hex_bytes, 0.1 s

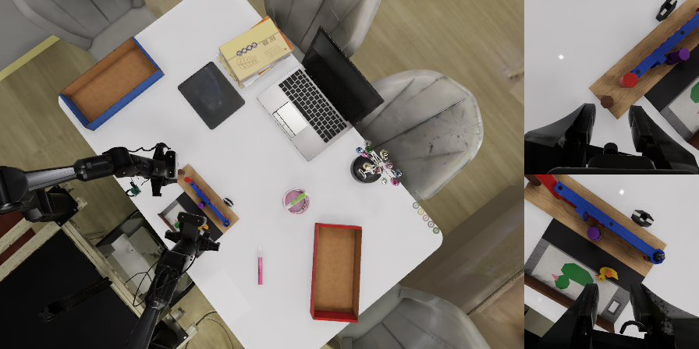R -195 975 -96, 11 96 27, 97 -4 -23, 33. L -288 995 92, 38 93 -3, -4 -2 -100, 36. Camera 1063, 0 100 9, 100 0 0

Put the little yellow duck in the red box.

7E27EB80E7F381885CA277FE7FD80480080080098B
